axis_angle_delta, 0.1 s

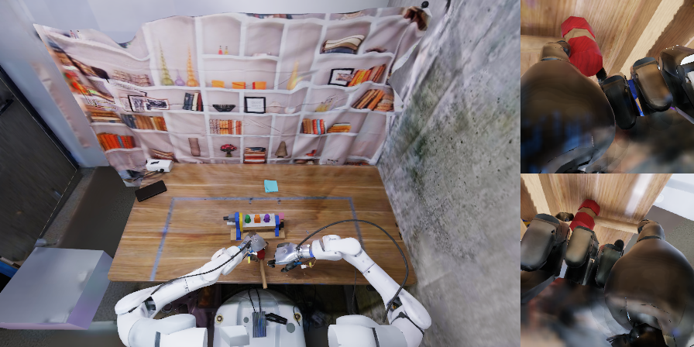R 329 -74 114, -31 24 -92, -41 -90 -10, 30, tips 42 -147 239, 44 -185 237, 36 -146 143, 59 -145 137, 72 -151 119. L 414 6 65, 1 -3 -100, 90 -44 2, 38, tips -46 150 225, -46 202 224, -21 159 126, 2 160 127, 18 171 111. Camera -65 37 1289, 62 -3 -78, -2 -100 2

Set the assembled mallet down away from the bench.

right position: 0.4 -0.6 0.1; rotation: 0.14 0.76 -0.64 10.1; gripper: 3.2; thumb: 0.0 0.0 0.0; index: 0.0 0.0 0.0; middle: 0.0 0.0 0.0
left position: 0.0 0.0 0.2; rotation: -0.20 0.04 0.98 0.1; gripper: 0.0; thumb: 0.0 0.0 0.0
